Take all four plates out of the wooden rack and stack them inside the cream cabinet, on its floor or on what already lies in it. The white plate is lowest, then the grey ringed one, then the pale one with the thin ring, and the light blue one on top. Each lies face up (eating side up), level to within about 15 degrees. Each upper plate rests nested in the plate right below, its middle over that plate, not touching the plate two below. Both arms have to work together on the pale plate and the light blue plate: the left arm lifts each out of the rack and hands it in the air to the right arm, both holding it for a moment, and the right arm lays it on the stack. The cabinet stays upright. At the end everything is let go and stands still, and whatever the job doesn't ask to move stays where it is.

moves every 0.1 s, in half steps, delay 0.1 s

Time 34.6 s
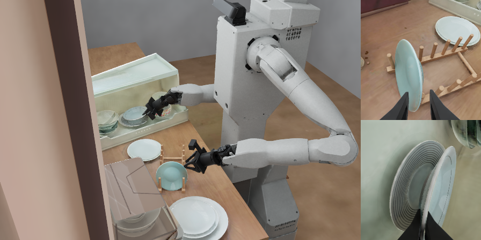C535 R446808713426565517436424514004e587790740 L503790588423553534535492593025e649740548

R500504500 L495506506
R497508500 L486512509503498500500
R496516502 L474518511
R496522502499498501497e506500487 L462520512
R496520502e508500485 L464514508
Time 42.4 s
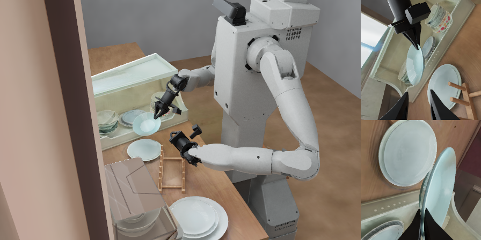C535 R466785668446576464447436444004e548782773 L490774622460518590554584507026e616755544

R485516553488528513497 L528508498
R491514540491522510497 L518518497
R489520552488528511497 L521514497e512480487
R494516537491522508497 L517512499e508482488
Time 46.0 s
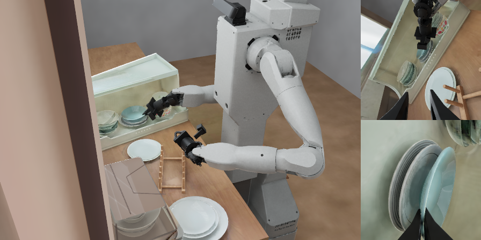C535 R446809713423561516441421516005e590789739 L495773621461518590555583506026e619749541

R503504500498500490514
R503508500496500480508
R507502498494500476510
R511494496494500476505
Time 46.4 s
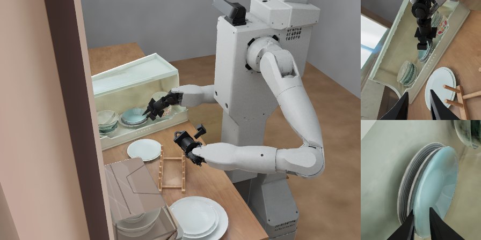C535 R447809713428567516435426517019e588790739 L495773621461518590555583506026e619749541

R524496494496500478500
R529496494496500480500
R531492492498498485500e505500488
R526484491498498487500e503500487
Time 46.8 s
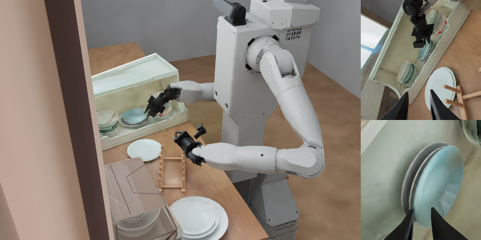C535 R450806712436576514427435519022e585791739 L495773621461518590555583506026e619749541

R522474485498498493500
R520464478497496497500
R521452465497488503509
R524446457499484504509
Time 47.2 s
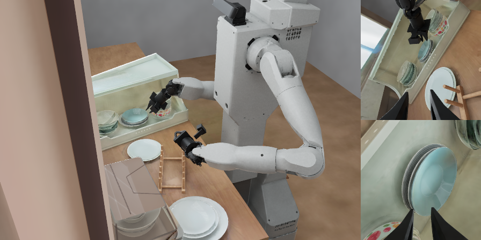C535 R454797708436576511426435517025e585791738 L495773621461518590555583506026e619749541

R524456455500482506512
R522466458502482507508
R519484469502484504508
R517498478501488501500
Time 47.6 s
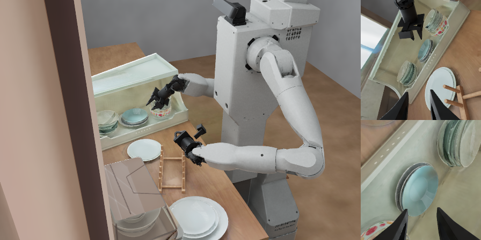C535 R457787699430571504429430508038e585790739 L495773621461518590555583506026e619749541

R511508491501494496500
R508512497
R507510498
R507512498
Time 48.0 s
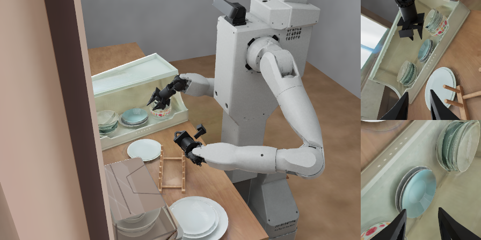C535 R457787699429570503430429506040e586790741 L495773621461518590555583506026e619749541

R508512497
R507512498
R506508500
R504504498
R501504499
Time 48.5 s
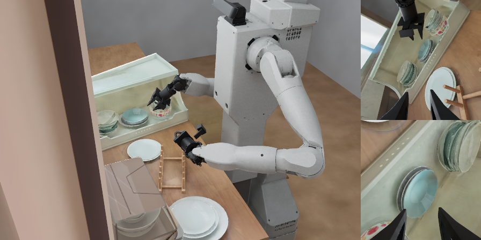C535 R458787699430571503429430506040e586790741 L495773621461518590555583506026e619749541

hold
hold
hold
hold
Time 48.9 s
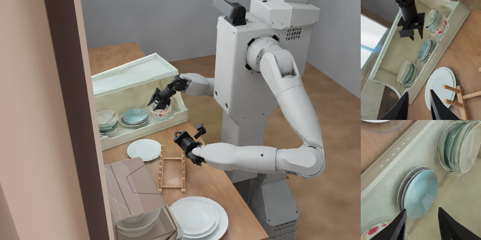C535 R458787699430572502429430506040e586790741 L495773621461518590555583506026e619749541

hold
hold
hold
hold
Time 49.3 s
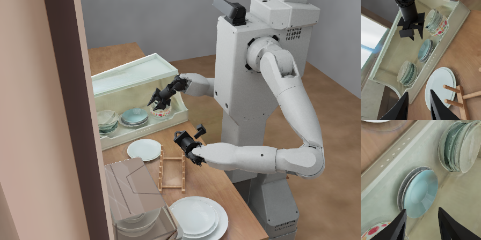C535 R458787699430572502429430506040e586790741 L495773621461518590555583506026e619749541

hold
hold
hold
hold
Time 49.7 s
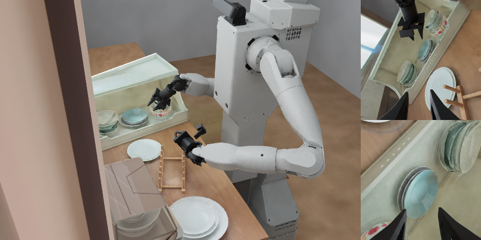C535 R458787699430572502429430506040e586790741 L495773621461518590555583506026e619749541

done
